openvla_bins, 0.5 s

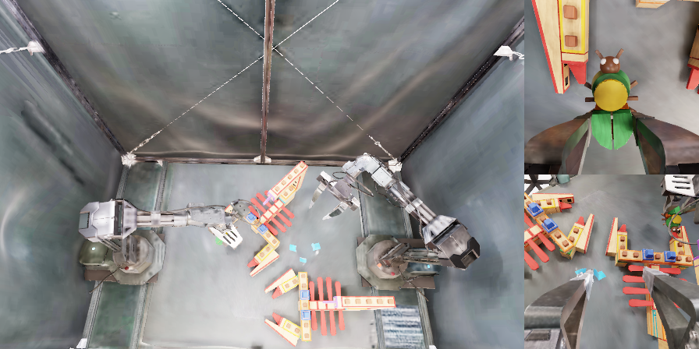R 180 117 989, -59 74 34, -73 -66 16, 48. L -144 232 1138, -4 44 90, 74 62 -27, 36. Camera 1235, 2 -43 -90

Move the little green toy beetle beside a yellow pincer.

96 133 153 95 112 173 175 155 143 150 128 129 131 0
